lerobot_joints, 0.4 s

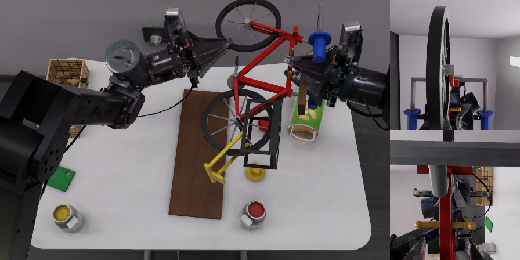R joints -2 95 50 20 -66 63, 395 -164 268, 41 90 -17, -2 -18 -98, 35. L joints -25 134 77 74 47 -103, 461 -56 247, 28 -94 18, 2 19 98, 8. Camera 2 0 866, 42 0 -91, 0 -100 0
{"right_j1.pos": -2.5, "right_j2.pos": 94.5, "right_j3.pos": 50.5, "right_j4.pos": 20.4, "right_j5.pos": -66.0, "right_j6.pos": 63.4, "right_grip.pos": 40, "left_j1.pos": -25.1, "left_j2.pos": 134.0, "left_j3.pos": 77.0, "left_j4.pos": 73.6, "left_j5.pos": 47.3, "left_j6.pos": -103.4, "left_grip.pos": 9}

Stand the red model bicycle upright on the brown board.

{"right_j1.pos": -2.5, "right_j2.pos": 94.3, "right_j3.pos": 50.3, "right_j4.pos": 19.7, "right_j5.pos": -64.9, "right_j6.pos": 63.2, "right_grip.pos": 0, "left_j1.pos": -25.1, "left_j2.pos": 134.0, "left_j3.pos": 77.0, "left_j4.pos": 73.5, "left_j5.pos": 47.3, "left_j6.pos": -103.4, "left_grip.pos": 0}
